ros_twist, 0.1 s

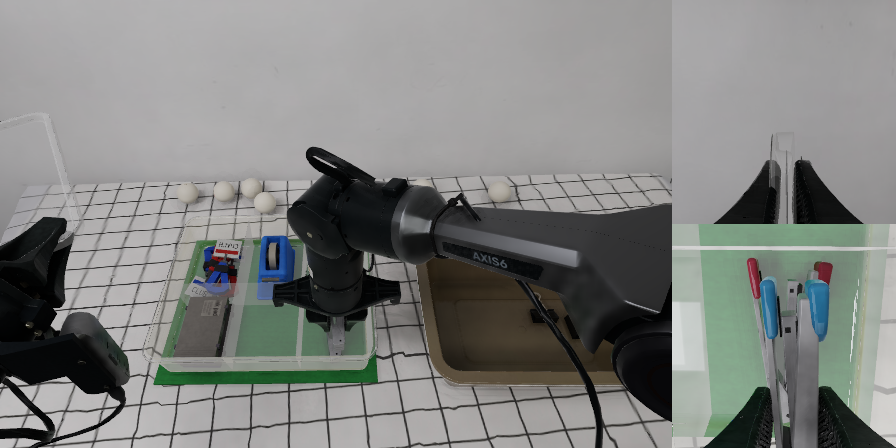R 295 29 70, 10 1 -100, 2 -100 -1, 18. L 267 283 269, 100 -6 0, 0 0 -100, 6. Camera 13 18 546, 69 2 -73, 0 -100 -3

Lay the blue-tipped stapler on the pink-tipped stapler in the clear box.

right_twist: {linear: {x: -0.002, y: -0.004, z: -0.039}, angular: {x: 0.00, y: 0.00, z: 0.00}}
right_gripper: {position: 0.015}
left_twist: {linear: {x: 0.000, y: 0.000, z: 0.000}, angular: {x: 0.00, y: 0.00, z: 0.00}}
left_gripper: {position: 0.000}
